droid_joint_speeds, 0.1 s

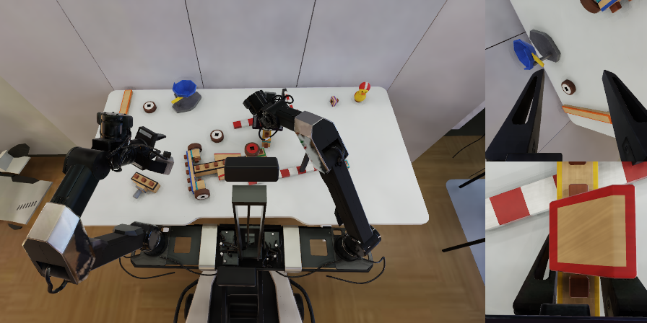R joints 39 135 -107 37 -21 38, 428 -59 41, 54 -3 -84, -8 -100 -1, 31. L joints -9 68 -66 47 -11 107, 222 265 217, 62 -29 -73, -62 40 -68, 48. Camera -173 1 859, 47 3 -88, 3 -100 -2

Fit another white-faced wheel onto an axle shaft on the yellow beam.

[0.03, -0.09, -0.75, 0.54, 0.12, -0.15, 1.00, 0.00, 0.00, 0.00, 0.00, 0.00, 0.00, 0.49]
